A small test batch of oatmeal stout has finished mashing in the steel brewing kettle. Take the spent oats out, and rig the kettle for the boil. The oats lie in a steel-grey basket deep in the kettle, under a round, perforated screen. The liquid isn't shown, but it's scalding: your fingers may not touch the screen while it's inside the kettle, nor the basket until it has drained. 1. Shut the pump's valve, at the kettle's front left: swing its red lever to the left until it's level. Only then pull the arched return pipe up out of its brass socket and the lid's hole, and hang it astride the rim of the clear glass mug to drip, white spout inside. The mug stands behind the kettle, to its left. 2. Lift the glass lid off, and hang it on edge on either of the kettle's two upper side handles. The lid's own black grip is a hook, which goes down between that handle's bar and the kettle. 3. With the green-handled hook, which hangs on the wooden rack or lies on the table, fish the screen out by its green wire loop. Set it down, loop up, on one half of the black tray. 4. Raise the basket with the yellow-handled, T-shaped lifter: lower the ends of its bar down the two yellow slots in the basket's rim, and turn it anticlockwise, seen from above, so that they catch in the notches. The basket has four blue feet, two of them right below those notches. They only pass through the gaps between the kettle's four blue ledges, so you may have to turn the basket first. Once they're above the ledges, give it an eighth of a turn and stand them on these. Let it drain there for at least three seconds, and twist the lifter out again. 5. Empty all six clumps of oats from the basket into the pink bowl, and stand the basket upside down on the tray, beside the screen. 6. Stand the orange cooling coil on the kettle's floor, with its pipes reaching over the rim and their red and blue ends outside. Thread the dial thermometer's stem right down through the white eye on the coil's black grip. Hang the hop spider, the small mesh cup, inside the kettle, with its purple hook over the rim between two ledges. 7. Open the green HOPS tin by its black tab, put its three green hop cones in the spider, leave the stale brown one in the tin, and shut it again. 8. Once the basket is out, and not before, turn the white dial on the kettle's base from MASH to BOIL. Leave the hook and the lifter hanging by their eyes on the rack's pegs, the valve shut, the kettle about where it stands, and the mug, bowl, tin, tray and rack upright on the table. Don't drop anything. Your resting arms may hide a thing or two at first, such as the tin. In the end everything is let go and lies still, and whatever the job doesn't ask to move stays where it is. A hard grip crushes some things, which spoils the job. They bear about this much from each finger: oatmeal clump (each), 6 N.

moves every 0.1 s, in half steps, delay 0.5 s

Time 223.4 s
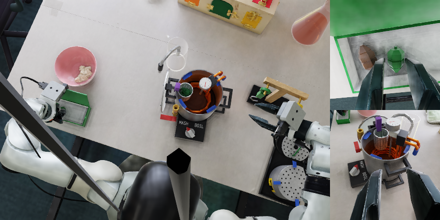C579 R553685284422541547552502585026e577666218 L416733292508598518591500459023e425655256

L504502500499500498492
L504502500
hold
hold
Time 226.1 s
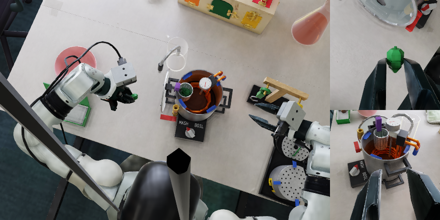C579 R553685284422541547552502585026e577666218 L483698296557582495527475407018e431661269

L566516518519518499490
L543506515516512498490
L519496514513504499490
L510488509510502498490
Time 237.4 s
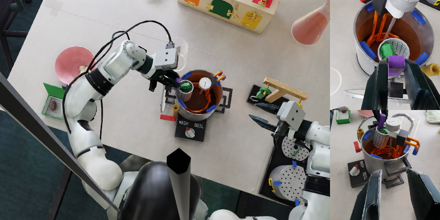C579 R553685284422541547552502585026e577666218 L511699305576561478490478403016e447674282

L499498498517506493490
L500504500509500496490
L500508500506498498490
hold
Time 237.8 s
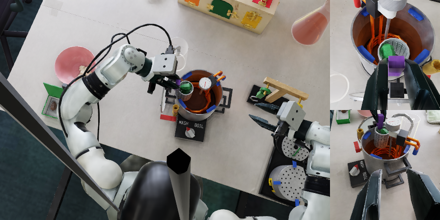C579 R553685284422541547552502585026e577666218 L510699304577561481483491402016e444674281

hold
L501494502
L501494502
L501494502
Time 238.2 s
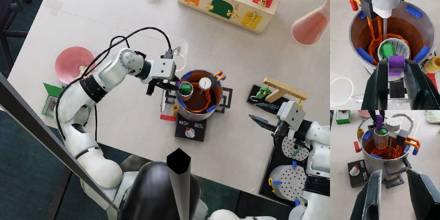C579 R553685284422541547552502585026e577666218 L510700303578560483480499402016e443675280

L501496502
hold
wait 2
L500498500500500500515
L500498500500500500515
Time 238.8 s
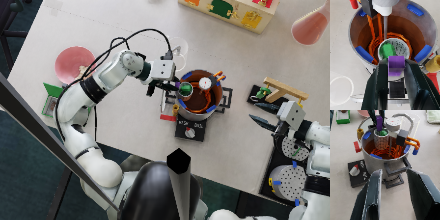C579 R553685284422541547552502585026e577666218 L510700303579560484481499402016e442676279

L500500500500500500512
L496506500
L496506500
L496506500
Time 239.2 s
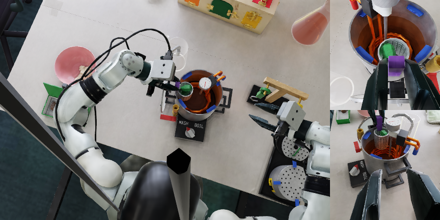C579 R553685284422541547552502585026e577666218 L510700303579559484480500402016e442676279

L496506502
L498506501
L498504501
hold
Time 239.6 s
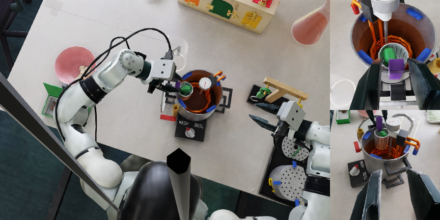C579 R553685284422541547552502585026e577666218 L511699303580558484480501402029e442676279

hold
hold
hold
L484486504
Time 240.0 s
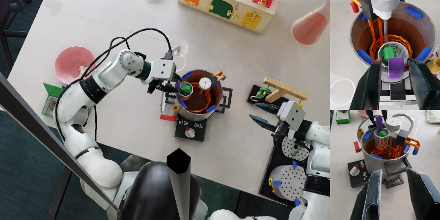C579 R553685284422541547552502585026e577666218 L511700303579559484480501402029e442676279

L470472506
L456462509
L456454509
L430466514
L407478516
L394488520501496502471
L396490521502490504471
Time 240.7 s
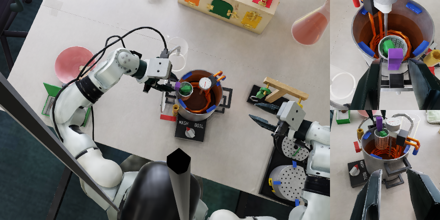C579 R553685284422541547552502585026e577666218 L507698304578560484481500402029e440674278

L390492521498472512484
L382494522495456519500
L375496521495446524500
L375502521495440524500
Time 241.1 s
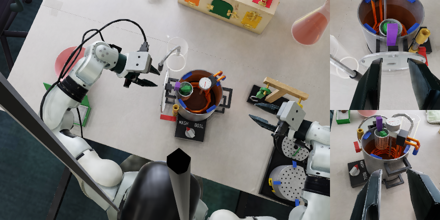C579 R553685284422541547552502585026e577666218 L493694306578561485481499402022e434670274

L370516521496436521500
L368526521497436519500
L368540520499436513500
L366548520501434513500
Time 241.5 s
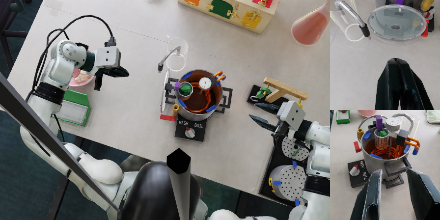C579 R553685284422541547552502585026e577666218 L469694310571570500504496400000e428663266

L381550516502442510500
L395548513502450510500
L425532507503466507500
L450522503502478506500
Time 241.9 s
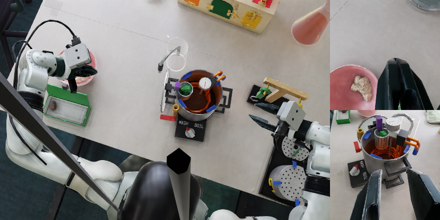C579 R553685284422541547552502585026e577666218 L446699314557579522541496409000e426656259

L472510501502488504500
L480504499499494503500
L486502497
L486502497
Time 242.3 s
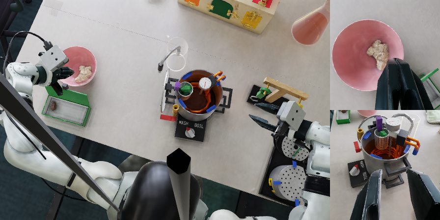C579 R553685284422541547552502585026e577666218 L431707316545581536564498423000e426655258

L487500499
L487500499
L490500497
L495502498
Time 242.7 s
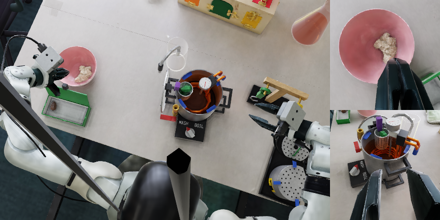C579 R553685284422541547552502585026e577666218 L428709316543581539568499427000e425656259

L496500500
hold
hold
hold
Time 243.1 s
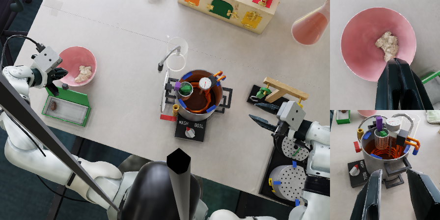C579 R553685284422541547552502585026e577666218 L427709316542582540569500428000e425656259

hold
L507520506
L513540510
L510548504
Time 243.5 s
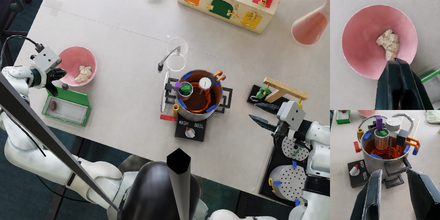C579 R553685284422541547552502585026e577666218 L426709316541582539569500428000e425656259

L503540497
L497522488
L501508487
L498486473
L492474460
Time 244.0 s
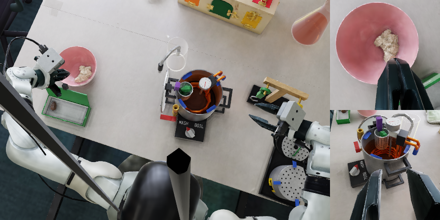C579 R553685284422541547552502585026e577666218 L428713317542582539569499428000e425658260

L491474445
L494482442
L492492445
L490498450
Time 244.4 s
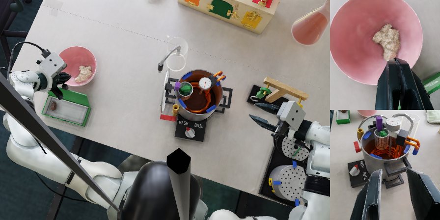C579 R553685284422541547552502585026e577666218 L427716315541582540569500428000e425658259

L486504445
L482508436
L481518432
L479524433
